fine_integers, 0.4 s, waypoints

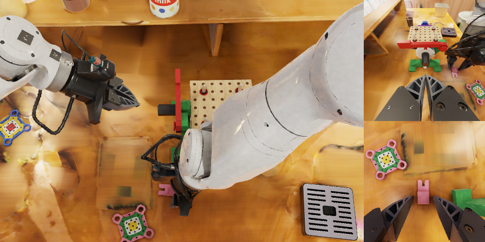R 269 38 25, 2 25 -97, 99 -12 -1, 45. L 424 130 158, -2 -69 -72, -100 1 1, 6. Camera 94 39 784, 42 -1 -91, -4 -100 0
26948,3839,2508,-22075,-19634,-2746,4495,42444,13038,15818,17603,-17793,6971,628

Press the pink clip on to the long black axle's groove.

27007,4211,1803,-22145,-19676,-2778,4564,42434,13014,15827,17606,-17794,6987,512
